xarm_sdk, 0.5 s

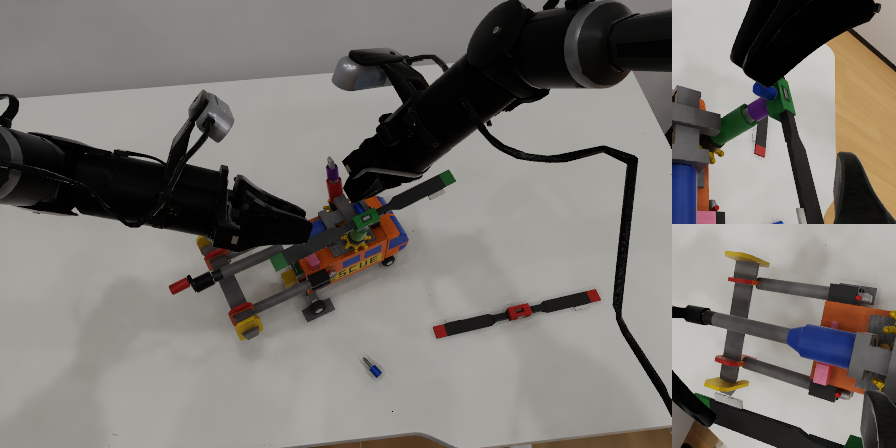R 377 -43 190, 4 54 -84, 48 -75 -46, 8. L 321 31 221, -11 -92 -38, -79 -15 59, 25. Camera 19 24 718, 51 -6 -86, -11 -99 0
right.set_servo_cartesian([376.7, -43.4, 189.9, -151.2, -16.7, 23.7])
right.set_gripper_position(66)
left.set_servo_cartesian([320.6, 30.9, 221.2, 122.7, -45.5, -31.6])
left.set_gripper_position(216)

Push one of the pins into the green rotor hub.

right.set_servo_cartesian([376.1, -36.5, 180.4, -151.1, -17.5, 22.7])
right.set_gripper_position(55)
left.set_servo_cartesian([320.7, 30.9, 221.3, 122.7, -45.4, -31.6])
left.set_gripper_position(211)
